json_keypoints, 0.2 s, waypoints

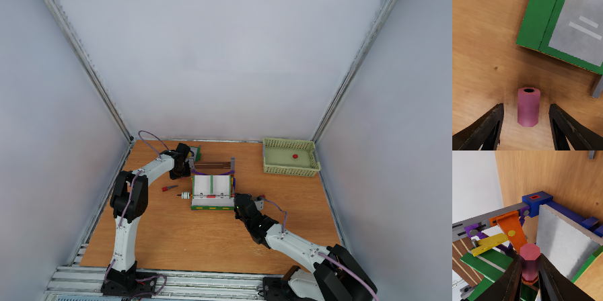R 318 -100 129, 80 28 -53, -55 -2 -83, 16. L 478 191 21, 24 7 -97, 28 -96 0, 46. Camera -51 -64 895, 63 2 -77, 3 -100 0
{"right": {"points": [221.7, -133.4, 192.7, 327.4, -100.0, 143.4, 307.7, -100.5, 113.8]}, "left": {"points": [448.3, 181.8, 137.1, 487.0, 158.7, 21.0, 468.3, 222.5, 21.1]}}

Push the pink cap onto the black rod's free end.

{"right": {"points": [221.8, -133.5, 192.7, 323.2, -100.2, 136.9, 312.1, -100.5, 120.2]}, "left": {"points": [450.2, 181.7, 132.3, 488.6, 157.8, 16.3, 470.7, 221.4, 16.1]}}
